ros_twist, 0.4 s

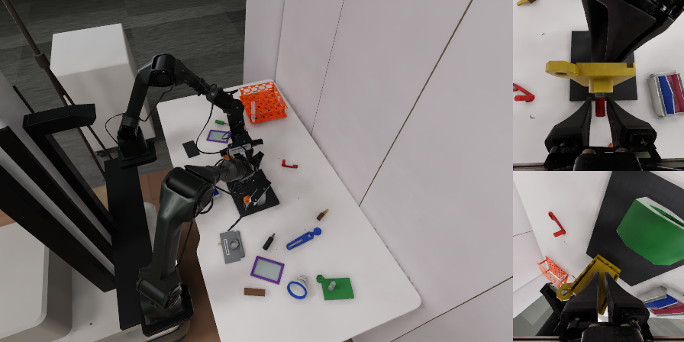R 360 28 79, 28 49 -82, -80 -36 -49, 9. L 363 86 61, 1 -50 -87, -100 -3 0, 23. Camera 134 -627 959, 22 58 -78, 93 -36 0

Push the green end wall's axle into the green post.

right_twist: {linear: {x: -0.025, y: -0.060, z: 0.063}, angular: {x: 0.00, y: -0.01, z: -0.02}}
right_gripper: {position: 0.008}
left_twist: {linear: {x: -0.004, y: 0.038, z: 0.066}, angular: {x: 0.00, y: 0.00, z: 0.00}}
left_gripper: {position: 0.023}
